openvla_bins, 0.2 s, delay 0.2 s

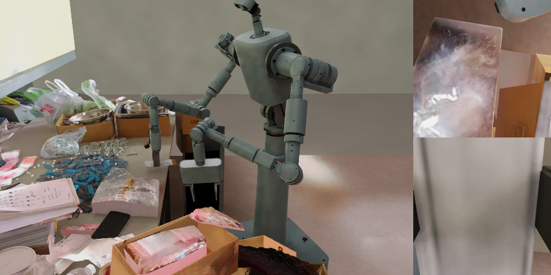R -249 119 1935, 0 94 34, -19 -33 92, 57. L -6 236 1579, 10 81 58, 100 -6 -8, 81. Base. Head -6 55. Camera 821, 0 -94 -34

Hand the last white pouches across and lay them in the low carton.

134 124 116 127 182 147 131 103 105 153 132 111 127 237 128 128 128 128 128
